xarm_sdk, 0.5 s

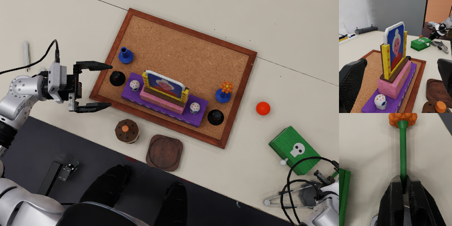R 315 -436 12, 59 -26 -77, -41 -91 0, 7. L 291 160 196, 42 -91 0, -91 -42 1, 81. Camera 147 -46 849, 21 8 -97, 37 -93 0
right.set_servo_cartesian([314.6, -436.3, 12.0, 179.7, -40.0, -23.8])
right.set_gripper_position(72)
left.set_servo_cartesian([290.7, 160.5, 196.3, 111.1, -89.3, 3.8])
left.set_gripper_position(837)

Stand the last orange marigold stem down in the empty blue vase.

right.set_servo_cartesian([313.6, -429.2, 38.1, 180.1, -40.3, -22.9])
right.set_gripper_position(49)
left.set_servo_cartesian([290.5, 151.1, 206.2, 3.8, -82.5, 111.1])
left.set_gripper_position(413)
